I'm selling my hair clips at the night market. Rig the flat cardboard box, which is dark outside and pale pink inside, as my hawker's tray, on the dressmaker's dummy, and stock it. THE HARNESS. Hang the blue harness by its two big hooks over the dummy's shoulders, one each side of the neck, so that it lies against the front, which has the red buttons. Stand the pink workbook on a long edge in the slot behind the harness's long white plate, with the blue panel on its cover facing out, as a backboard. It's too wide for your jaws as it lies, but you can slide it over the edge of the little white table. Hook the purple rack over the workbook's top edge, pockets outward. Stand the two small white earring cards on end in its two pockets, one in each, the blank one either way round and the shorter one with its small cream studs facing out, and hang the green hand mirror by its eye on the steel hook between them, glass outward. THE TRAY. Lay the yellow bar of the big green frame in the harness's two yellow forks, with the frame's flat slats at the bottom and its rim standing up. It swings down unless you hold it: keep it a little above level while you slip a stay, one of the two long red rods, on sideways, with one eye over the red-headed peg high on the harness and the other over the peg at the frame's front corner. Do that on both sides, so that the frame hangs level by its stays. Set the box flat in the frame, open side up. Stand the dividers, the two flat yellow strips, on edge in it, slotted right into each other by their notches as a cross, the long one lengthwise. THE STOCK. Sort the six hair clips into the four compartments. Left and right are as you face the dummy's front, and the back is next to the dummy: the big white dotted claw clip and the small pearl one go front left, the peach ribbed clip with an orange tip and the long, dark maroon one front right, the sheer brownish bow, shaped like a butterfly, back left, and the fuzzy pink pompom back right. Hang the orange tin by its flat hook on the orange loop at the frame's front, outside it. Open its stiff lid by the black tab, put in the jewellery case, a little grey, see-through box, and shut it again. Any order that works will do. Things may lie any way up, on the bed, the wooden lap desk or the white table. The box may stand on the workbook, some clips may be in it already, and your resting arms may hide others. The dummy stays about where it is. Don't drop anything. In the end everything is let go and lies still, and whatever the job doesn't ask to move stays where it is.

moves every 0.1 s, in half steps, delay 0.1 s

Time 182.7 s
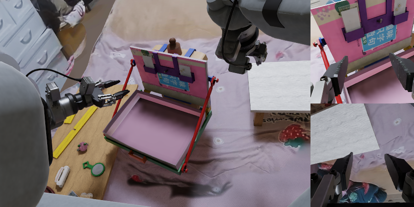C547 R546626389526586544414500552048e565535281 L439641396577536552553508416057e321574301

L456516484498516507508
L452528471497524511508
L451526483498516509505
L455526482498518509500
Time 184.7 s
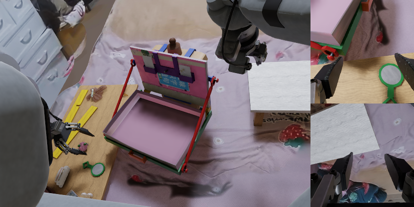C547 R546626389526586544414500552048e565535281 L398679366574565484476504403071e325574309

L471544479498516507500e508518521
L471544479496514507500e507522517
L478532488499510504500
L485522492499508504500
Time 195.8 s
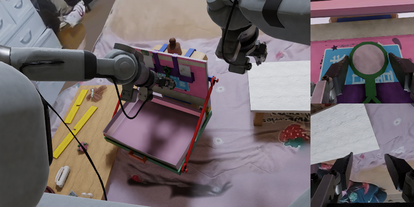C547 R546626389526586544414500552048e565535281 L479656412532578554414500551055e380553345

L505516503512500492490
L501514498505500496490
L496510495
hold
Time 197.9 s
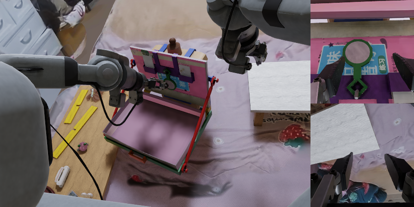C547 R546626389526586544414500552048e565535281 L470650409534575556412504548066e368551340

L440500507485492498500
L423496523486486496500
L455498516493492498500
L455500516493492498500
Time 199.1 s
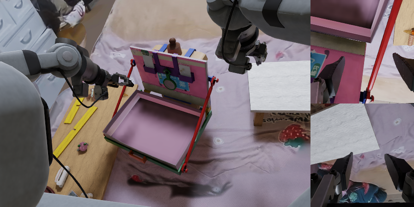C547 R546626389526586544414500552048e565535281 L437652415529584547406516529066e349553329

L443512513498490499500
L424516518498488499500
L453510512499492498500
L453512512499492498500
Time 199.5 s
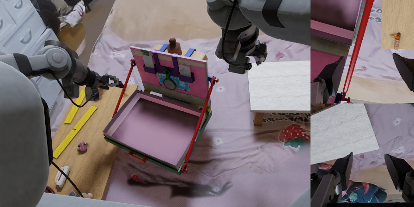C547 R546626389526586544414500552048e565535281 L426655418527584547404518523066e344555326

L443516513500492500500
L426522518500490500500
L455514511
L453516510502494499500e488502489
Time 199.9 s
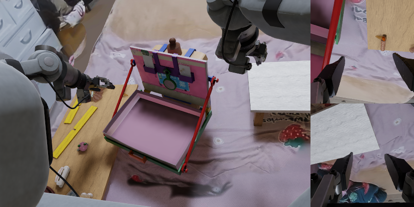C547 R546626389526586544414500552048e565535281 L415657420525584548403518518066e340558323

L443522513504494501500e485504486
L425528514503492503500
L455518509
L457518509502496501500
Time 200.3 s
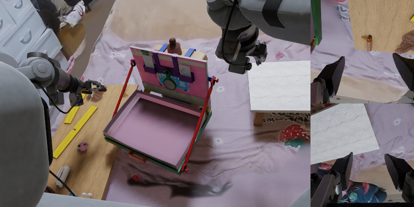C547 R546626389526586544414500552048e565535281 L405661423522583551403517515066e336559320

L445526512504496501500
L427536513504494501500
L454524507
L456522507505496503500
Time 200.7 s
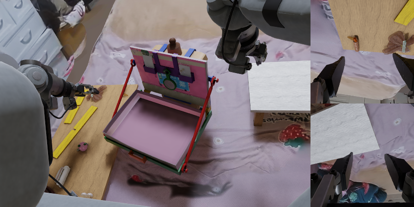C547 R546626389526586544414500552048e565535281 L394665425520582554402516513066e333562317

L448526513507498504500
L432540510505498503500
L454526507
L454526507503498503500
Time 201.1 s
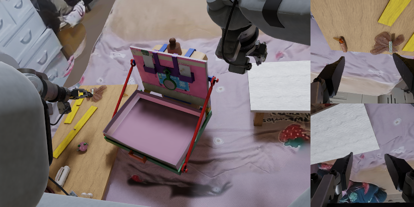C547 R546626389526586544414500552048e565535281 L383671427518579558402513512066e330566315

L448530513507500504500
L430544510507500504500
L453532503
L456530505504500505500
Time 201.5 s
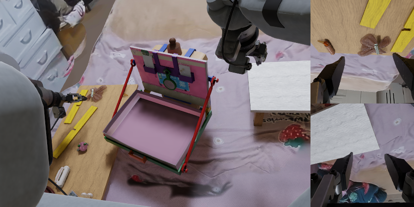C547 R546626389526586544414500552048e565535281 L375676429517577562402511514066e329568314

L450532513506504507500
L434546509506502507500
L454530505
L459530504503502503500
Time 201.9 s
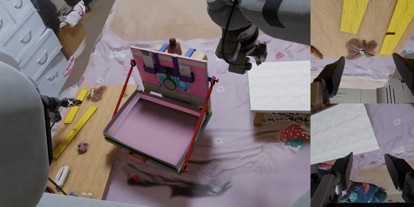C547 R546626389526586544414500552048e565535281 L365681432515575565401506516066e329571314

L459528510506506505500
L449534505504504505500
L462528505504502505500
L474518504e508500512
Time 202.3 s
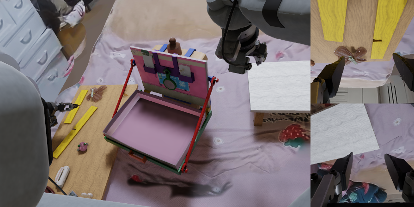C547 R546626389526586544414500552048e565535281 L358686433516573567402504519066e329573315

L482516501501502502500
L482514503501504502500
L480514504
L484514503501502504500
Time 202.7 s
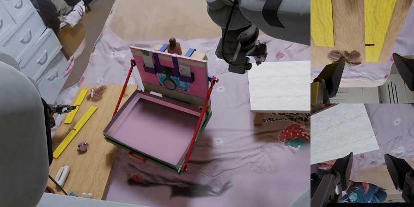C547 R546626389526586544414500552048e565535281 L354689434516572567402502521066e330574317

L486510502
L487512500501502502500
L486512502
L490510501501502502500
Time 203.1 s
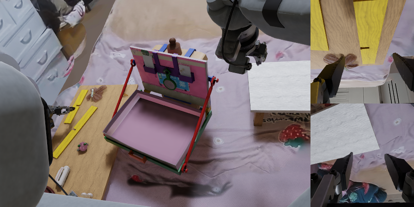C547 R546626389526586544414500552048e565535281 L352691434515572568402501521066e330574317

L496504499
hold
hold
hold
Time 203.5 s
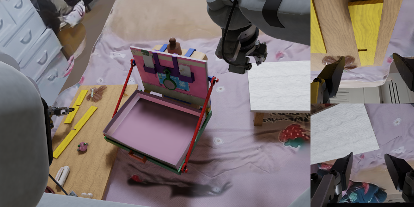C547 R546626389526586544414500552048e565535281 L351692435515572568402500522066e331575318

L505516515500500500490
L507532529500500500490
L508534533501500502491
L502530529
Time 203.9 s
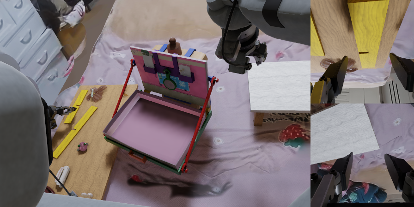C547 R546626389526586544414500552048e565535281 L352695438515571568402500522057e334577323

L504526528
L505524530
L502516520
L498512509
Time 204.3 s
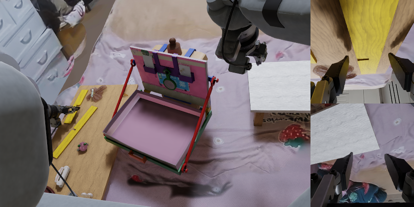C547 R546626389526586544414500552048e565535281 L353700443515572568402500522055e339581328

L498506501500500500460
L502502501500500500460
L502500501500500500460
L502498501500500500463
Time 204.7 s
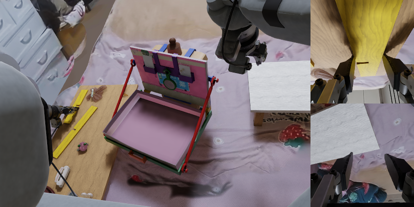C547 R546626389526586544414500552048e565535281 L353702444515572568402499522038e339582329

L502498501500500500463
L502500501502500499463
L502478501
L502454499
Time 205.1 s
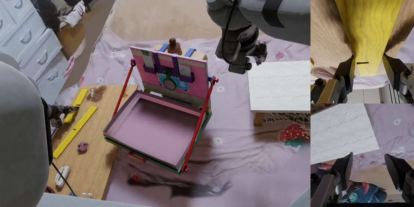C547 R546626389526586544414500552048e565535281 L353701443515571568402499522038e339580328

L501440504
L502442501
L502468499
L501488502
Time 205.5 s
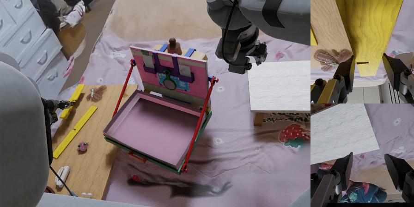C547 R546626389526586544414500552048e565535281 L353690444515571569402499522038e336576325

hold
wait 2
R475514493 L519488480497502490490
R450528486502498499500 L537476462495502483490
R456526486 L526480474497502488490
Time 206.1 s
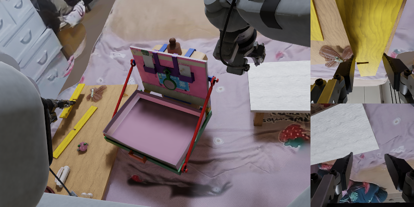C547 R543627388527585545415499552048e564534282 L355689441518571568403504522038e334575323

R456526486500494500494 L532478474499502488490
R444528487502496501494 L539472463497502484490
R429534479500494500500 L547470455496504480490
R449526484 L535476471498504486490
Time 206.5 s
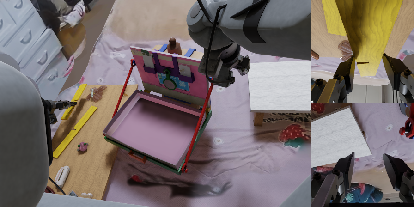C547 R533632386526585547414498550043e562534284 L361684434526571566404514523038e329573316

R449522484500494500500 L535476471497502484490
R441524484501494502500 L543474462496502480490
R429530477501494502500 L547470455496502480490
R449522484e476490518 L535478469498502486490
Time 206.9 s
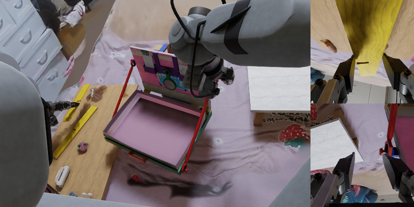C547 R521637382524584548412497548042e558533289 L370679426537568563407528524038e324574307

R447518482499494502493e474488518 L537476470497504484490
R441516484501494502493 L542474460497504482490
R430518481501494502495 L547470455496502480490
R449516484 L537480468497502484490
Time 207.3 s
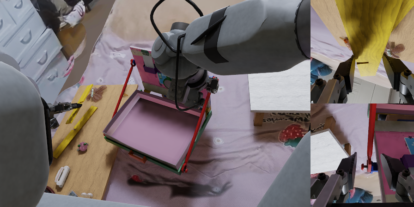C547 R511640380521584549411496545037e553532293 L376675420545566561411538525038e321576301

R449514484499496502500 L537478470497502484490
R437512483499496504500 L541476461497504482490
R425514478499492504500 L549470454496504478490
R447510484499494502500 L535478469497502484490
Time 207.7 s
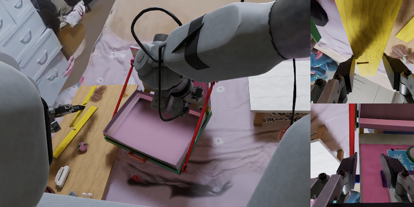C547 R499643377518585550410494543036e549531297 L384671412554561558417549526038e318580293

R449508484499496502492 L537476470497502484490
R439506483499496504492 L545474462497504482490
R427506478497494505495 L551470456498504478490
R447504484 L537478470499502484490
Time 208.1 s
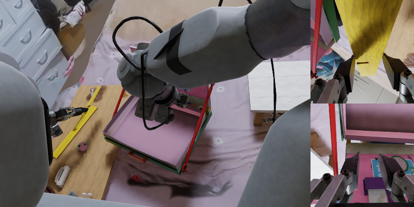C547 R485644373514586549409491540029e543531302 L393666403563555555425561526038e316585286

R448500486499496502500 L537480468497502484490
R439498485497496505500 L544474460496502480490
R427496480497494505500 L551474454496504478490
R450496488 L537480468498504486490
